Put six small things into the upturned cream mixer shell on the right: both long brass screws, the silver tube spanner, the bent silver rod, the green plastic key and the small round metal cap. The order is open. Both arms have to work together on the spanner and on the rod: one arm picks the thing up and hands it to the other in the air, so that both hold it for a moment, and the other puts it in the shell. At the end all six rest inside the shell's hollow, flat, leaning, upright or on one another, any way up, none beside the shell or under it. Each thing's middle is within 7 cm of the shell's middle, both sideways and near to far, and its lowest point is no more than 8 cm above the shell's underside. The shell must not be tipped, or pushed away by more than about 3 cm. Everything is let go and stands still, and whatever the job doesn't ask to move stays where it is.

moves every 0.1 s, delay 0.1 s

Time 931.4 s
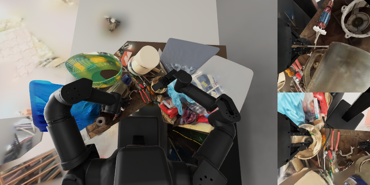C581 R545718298491599494443500582025e602626236 L477736260520598504520492598008e424599261

R499487501 L505493497
R499490501500500500518 L503496500
R499491500500500500518 L502498501
R500490500501500500514
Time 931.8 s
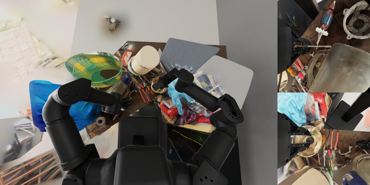C581 R545714298491599494443500582038e603625236 L478734259520598503520493598008e423599260

R499491500500500500506 Le495504499
R500492500 Le494504499
R499493501 L501500498
R499493501
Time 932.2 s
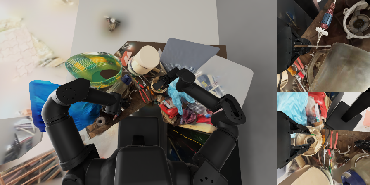C581 R545711298491599494443500582043e604624235 L478734259520598503520493598008e422599260

R499494500
R500494500
R500495500
R499495501
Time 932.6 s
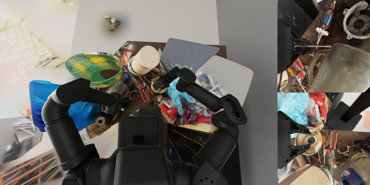C581 R545710298491599494443500582043e604623235 L478734259520598503520493598008e422599260

R499496500
R499496500
R500495500
R500495500
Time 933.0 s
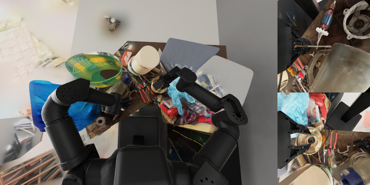C581 R545709298491599494443500582043e604623235 L478734259520598503520493598008e422599260

R499495500
R499496500
R499495500
R500495500 Le496504499
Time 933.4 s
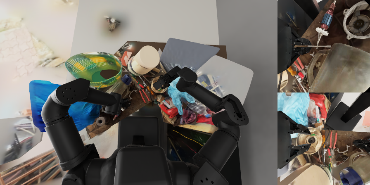C581 R545707298491599494443500582043e604622235 L478734259520598503520493598008e422600260

R500495500 Le496504499
R500497500
hold
hold
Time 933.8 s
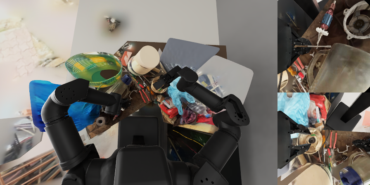C581 R545706298491599494443500582043e604622235 L478734259520598503520493598008e419600259

hold
L505494502500494497493e494498498
L515481508502481489493e480494492
L520469519504470483493e469490487
L513472520504474487493e473492488
L503486511502488495493e487496494
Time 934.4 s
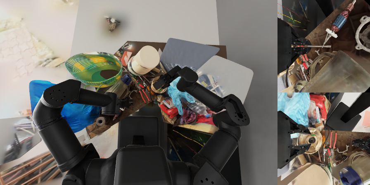C581 R545706298491599494443500582043e604622235 L484725264534593516485489598008e413598257

L501496502
L500499502
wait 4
L501499501e499500500
L502499500499498499493e499500500
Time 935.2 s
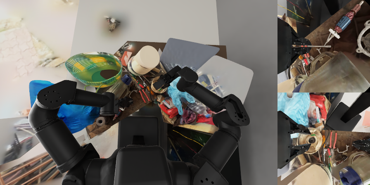C581 R545706298491599494443500582043e604622235 L484724265535592516483489598008e411598256

L504498498497496498493e499501500
L506498497496494497493e498502499
L509497498495491497493e498502500
L511496497494489496493e499503500
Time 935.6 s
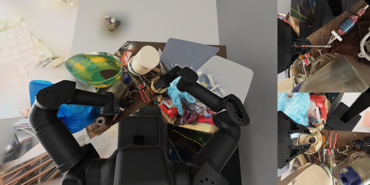C581 R545706298491599494443500582043e604622235 L487723263537592514473496596008e410598255

L514494498493488495493e498504499
L515494498492486494493e497504499
L517493500492484494493e497505499
L517492501491483494493e497505499
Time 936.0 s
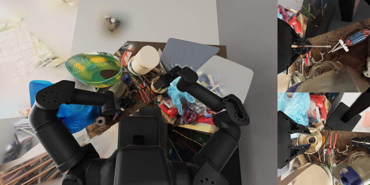C581 R545706298491599494443500582043e604622235 L493720263542590512453510588008e409599255

L519490503490482493493e497505499
L519489506489480493493e496505499
L518488508489478493493e496506499
L518487511488477492493e496506498
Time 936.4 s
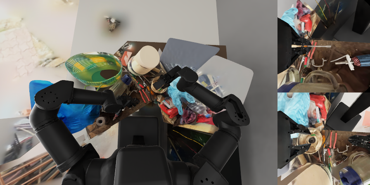C581 R545706298491599494443500582043e604622235 L500715265547588511434526571008e408601255

L516488512487477493493e496506498
L515488516487476493493e496506498
L514488518487475493493e496506498
L510489519487475494493e495506498
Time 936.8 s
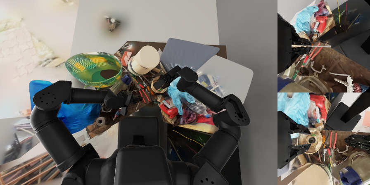C581 R545706298491599494443500582043e604622235 L506710271552585512419545537008e406603254

L507489519486474494493e495506498
L505491519485474494493e495506497
L502493519484475495493e495507498
L499494519484475496493e496507498
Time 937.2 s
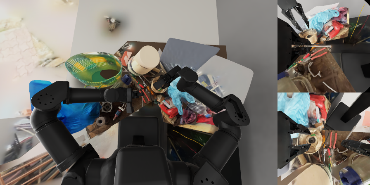C581 R545706298491599494443500582043e604622235 L509706279554583513417555494008e404605253

L497495518484475496493e495506497
L496497514483475496493e496506497
L494499512483476497493e496506497
L493500509483478497493e496506497
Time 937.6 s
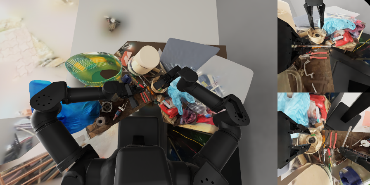C581 R545706298491599494443500582043e604622235 L507704286553584512429552452008e403607252

L493500506483479497493e496505497
L492501503482480498493e496505497
L493501500482481498493e496505497
L493501499483482498493e496505497
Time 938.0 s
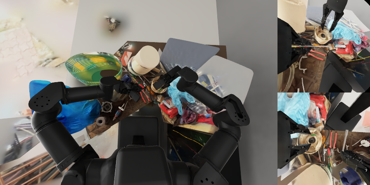C581 R545706298491599494443500582043e604622235 L504704287553584507450538422008e401609251

L494501496484484498493e496504497
L495500495485486498493e496504497
L496500493485487498493e497504498
L497499493486488498493e497503498
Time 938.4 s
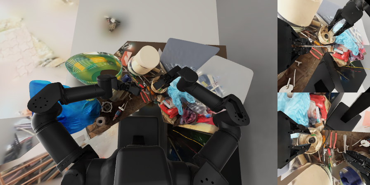C581 R545706298491599494443500582043e604622235 L501704286555584500470520407008e400610250

L498499492488490498493e498503498
L499499492489492498493e498503498
L500499493490494498493e498503499
L500499495492495499493e499502499
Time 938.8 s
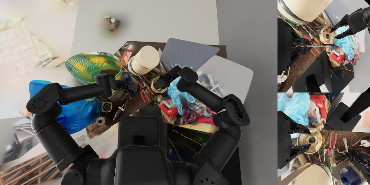C581 R545706298491599494443500582043e604622235 L501704283557582493482505402008e399611249

L500499496495496499493e499501499
L500499496497498499493e499501499
L500500497e499501499
L501500497
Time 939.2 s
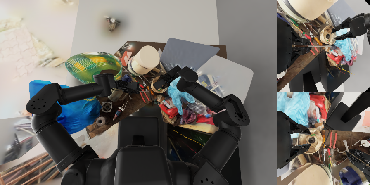C581 R545706298491599494443500582043e604622235 L500703282558581492486501401008e398611249

L501500497
L501501497
L501501497
L501500498
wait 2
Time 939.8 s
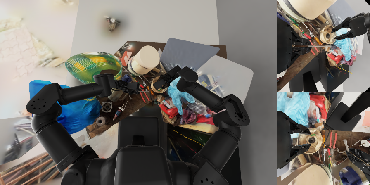C581 R545706298491599494443500582043e604622235 L501703282558581492485500401008e398612249

hold
R499501499501500499500e500501500
R497504497502500497500e499504500
R495508493502500495500e498509499
R490510489503500494500e496514499
R484509486506500494500e496518498
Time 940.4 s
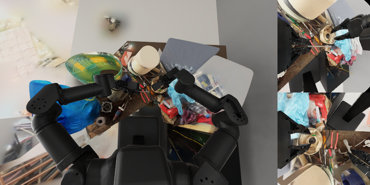C581 R544708297498600498444501583043e604625235 L501703282558581491485500401008e398612249

R478505485508501495500e495521497
R473499483509503498500e494523496
R468493483511504501500e494524494
R466486482511505504500e494524493
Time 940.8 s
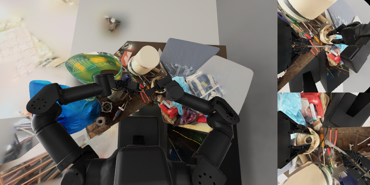C581 R536707293504599513449491585043e602633233 L501703282558581491485500401008e398612249

R464480479511507508500e494524492
R465475479510508512500e495523491
R467473478508508514500e495522490
R472473480507508514500e495519491
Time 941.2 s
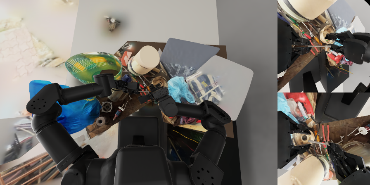C581 R523697286494595529462471588043e600641230 L501703282558581491485500401008e398612249

R477476481505507513500e496516492
R484481485503505511500e497512493
R490489490502503507500e499507495
R495496496501501503500e499503498
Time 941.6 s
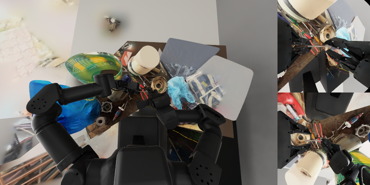C581 R517688281482592536475460588043e598646228 L501703282558581491485500401008e398612249

R497500498
R499501499
hold
hold
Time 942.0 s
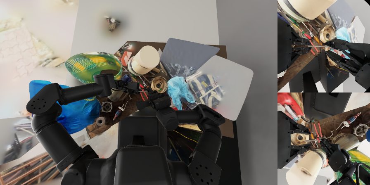C581 R516688280482592536475460588043e598646228 L501703282558581491485500401008e398612249

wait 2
R500500500500500500460
R500500500500500500460
R500500500500500500466
R500500500500500500486
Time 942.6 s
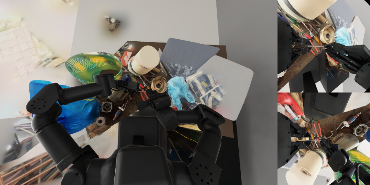C581 R516688281482591536475460588008e598646228 L501703281558581491485500401008e398612249

R500501499499500500493
R500500499499500500493
R500500499500500500493
hold
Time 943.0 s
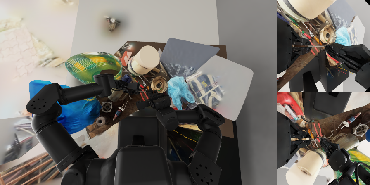C581 R516688280482591536475460588008e598646228 L501703281558581491485500401008e398612249

hold
hold
hold
L499500501500500500515
L499500501500500500515
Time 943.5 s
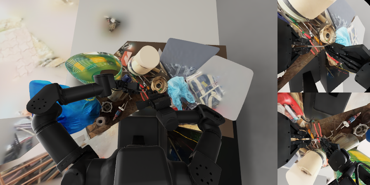C581 R516688280482591536475460588008e598646228 L501703282558581491485500401013e398611249

L500500501500500501513
L500500499500500501506
hold
hold
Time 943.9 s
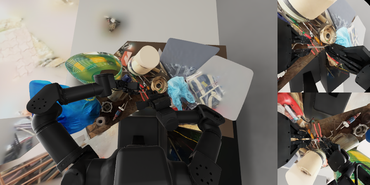C581 R516688280482592536474460588008e599646228 L501703282558581491485500401022e399611249

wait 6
R508494499497503500493e503493503
R524480494490510502493e511478507
R534464490486514504493e517465508
R527465491490511503493e515469506 L499501502
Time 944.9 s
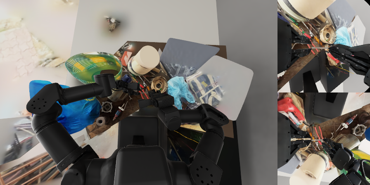C581 R524683276483596523486474596008e601641229 L501703281558581491485500401022e399611249

R512479499498505502493e507484503
R502494500
R500498501
hold
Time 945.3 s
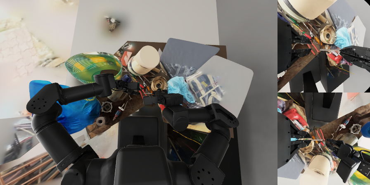C581 R527678275482596522491476597008e604635230 L501703282558581491486500401022e399611249

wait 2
R503502504499501499493e500498501
R511509512497503498493e501498500
R522518524495506496493e503499497
R531524531493508496493e505499496
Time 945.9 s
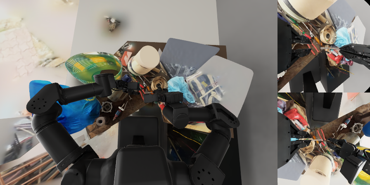C581 R531681280485597519494480598008e605635230 L501703282558581492485500401022e399611249

R536528533490509499493e506499494
R537526532490510502493e507499493
R535523530491511504493e506499494
R529519525492510506493e505499495
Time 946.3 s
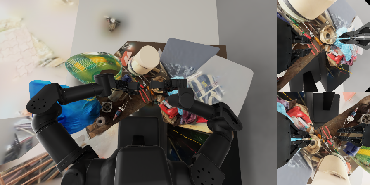C581 R544692292485599507506494600008e607634228 L501703282558581491485500401022e399611249

R523514519494509506493e504499496
R515508512497506504493e503500497
R507504505499502502493e501500498
R502502501
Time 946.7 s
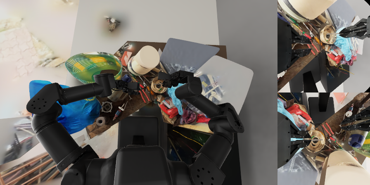C581 R550695297479598503514499599008e608634226 L501703282558581491485500401022e399611249

hold
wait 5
L500501499501501500500e500500500
L500504497502503501500e502499501
L499509494504507503500e504498503
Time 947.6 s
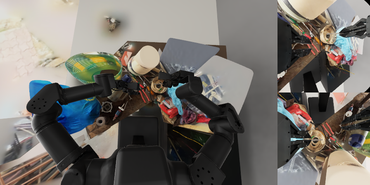C581 R550696297479598503514500599008e608634226 L500704281557582491484501401022e399611250

L498512492507511506500e507496505
L496515489509514507500e509495506
L495518487511517508500e511493507
L493520486512519509500e513492508
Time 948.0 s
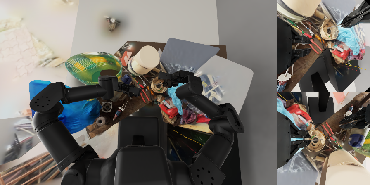C581 R550696297479598503514500599008e608634226 L499711278547588492465511407022e403610252

L492520486513522509500e515491509
L490520486513524510500e516490509
L488520485514526511500e517490509
L487519485514528510500e518489508
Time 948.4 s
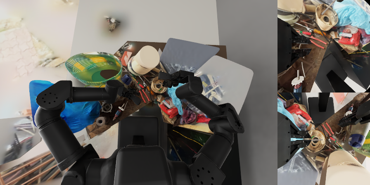C581 R550696297479598503514500599008e608634226 L495719273532595497434521428022e409606255

L484518485513529510500e518488508
L481516487513529510500e518487507
L481513487512529510500e518486506
L479512488511528510500e518486505
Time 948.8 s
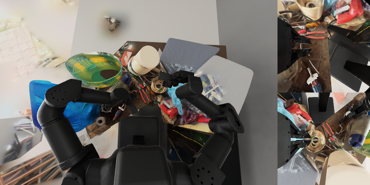C581 R550696297479598503514500599008e608634226 L488726268520598505408520466022e416602258

L479510489510528509500e517487505
L478508489509527509500e516487503
L478506490508525508500e516487503
L479505491507522507500e514488502
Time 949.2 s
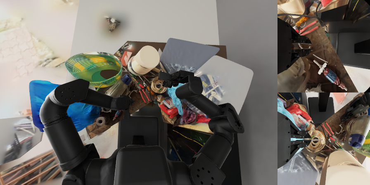C581 R550696297479598503514500599008e608634226 L480730264511599513401511506022e422597260

L481503493506520507500e512489501
L483502494504517506500e511491501
L486501495503514504500e509492500
L490500497502510503500e506494500
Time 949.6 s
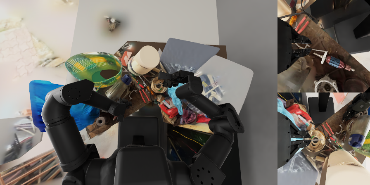C581 R550696297479598503514500599008e608634226 L473731261507598517405501532022e427594260

L494499498501506502500e503496500
L498499500e501498500
hold
hold
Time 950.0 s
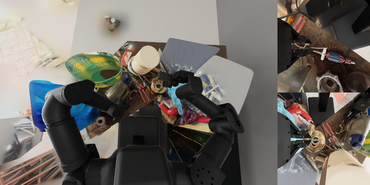C581 R550696297479598503514500599008e608635226 L473731261507598518407500536022e428593260

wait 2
R502514503e498505500
R505546508e494516497
R507573506e490525495
R506568497e491523494
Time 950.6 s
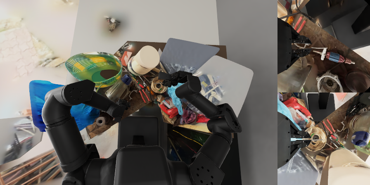C581 R553714301479598505514498599008e607638225 L473731261507598518407500536022e428593260

R503535494e495512497
R499509498
R497501499
R497501499
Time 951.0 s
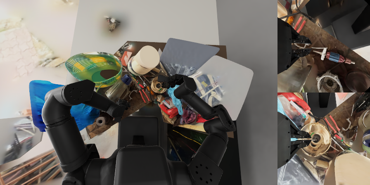C581 R553719300479598504514499599008e605642224 L473731261507598518407500536022e428593260

R497501499
R497501499
R498501499
R498501499
R499501499
R499501499
R499501499
R499501499
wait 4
L498505502500500500492
L496511503500501500492
L495515503500502500494e490516501
L495513502e486517500
L499513502
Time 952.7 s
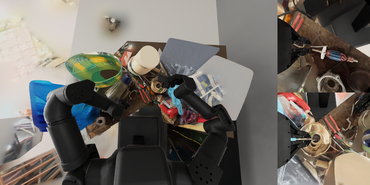C581 R553719300479598504514499599008e605642224 L470736262507598518408499538015e427597261

L502514502
L503513501
L503510501e493515499
L502509501e490514499
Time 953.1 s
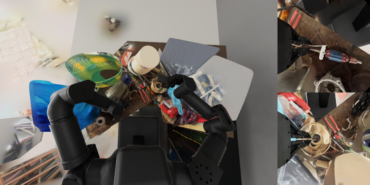C581 R553719300479598504514499599008e605642224 L471740263507598518408499539015e425602261

L501506500
L502503500
R500500500 L500500500
L500500500
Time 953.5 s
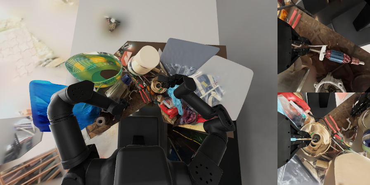C581 R553719300479598504514499599008e605642224 L471740263507598518408499538015e424603261

hold
hold
hold
L500501500
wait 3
R500500500500500500514 L500501500500500500485
R500500500500500500511 L500501500500501500485
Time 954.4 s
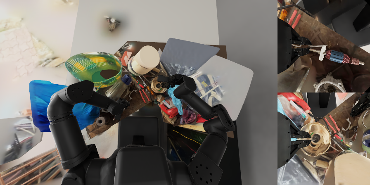C581 R553719300479598503514500599009e605642224 L471740263507598518408500538010e424603261

R500500500500500500509 L500501500500500501491
R501498502
R501499502 Le497503499
R501499501 Le496503499
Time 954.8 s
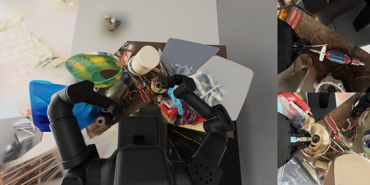C581 R553719300479598503514500599017e605642224 L471740263506598518407499538004e423604261

R501499501
R501493501 L501496499
R500487500 L503491498
R500483500 L506487498
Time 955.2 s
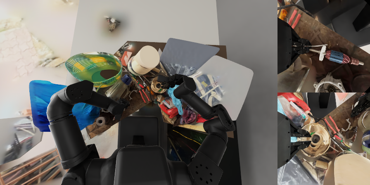C581 R553716299479598503514500599017e606641224 L471739262506598518407499538004e423603260

R501483500 L507486500
R501485500 L507487499
R501488501500501500527 L504491500e493498498
R501492501500501500527 L503496501e493501498
